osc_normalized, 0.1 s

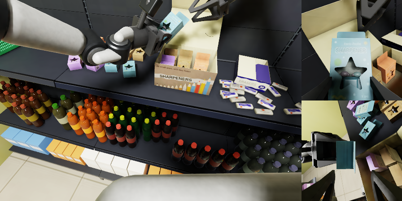R 570 -83 238, -2 84 -54, 60 -42 -68, 51. L 545 10 194, 65 -75 -13, -75 -60 -28, 44. Base. Camera 67 58 386, 69 -1 -73, -1 -100 0

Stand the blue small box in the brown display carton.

[0.001, -0.004, 0.003, 0.021, 0.013, -0.007, -0.15, 0.000, -0.002, -0.008, -0.004, -0.002, -0.005, 0.10, 0.000, 0.000, 0.000]
